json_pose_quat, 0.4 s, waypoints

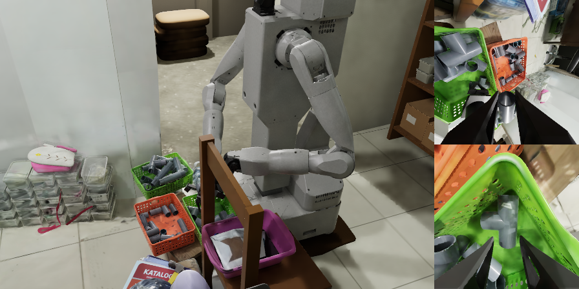R 396 69 49, 25 2 -97, -51 -85 -15, 47. L 424 182 242, 62 -10 -78, 78 -3 63, 29. Base. Camera 791 1455 1411, -27 -78 -56, -95 32 0
{"right": {"position": [0.396, 0.069, 0.049], "rotation": [0.046, -0.953, 0.273, -0.120], "gripper": 0.047}, "left": {"position": [0.424, 0.182, 0.242], "rotation": [0.265, 0.687, 0.645, 0.203], "gripper": 0.029}, "base": [0.000, 0.000, 0.000]}

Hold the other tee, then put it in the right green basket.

{"right": {"position": [0.397, 0.070, 0.031], "rotation": [0.046, -0.954, 0.272, -0.119]}, "left": {"rotation": [0.265, 0.688, 0.644, 0.204], "gripper": 0.000}, "base": [0.000, 0.000, -0.001]}
